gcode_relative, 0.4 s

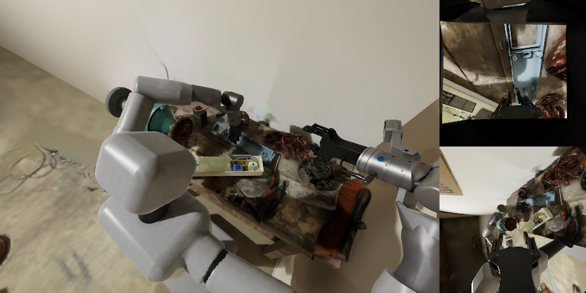R 393 -228 398, 33 82 -47, -2 -49 -87, 58. L 490 55 56, 3 -15 -99, 100 -2 3, 15. Camera -1 -209 791, 46 35 -82, 60 -80 0

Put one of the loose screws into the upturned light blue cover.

T1 G91 G1 X0.0 Y0.0 Z0.0 A0.0 B0.0 C0.0 S58.1
T2 G91 G1 X-19.9 Y0.3 Z-5.7 A4.3 B-3.7 C-22.4 S15.4
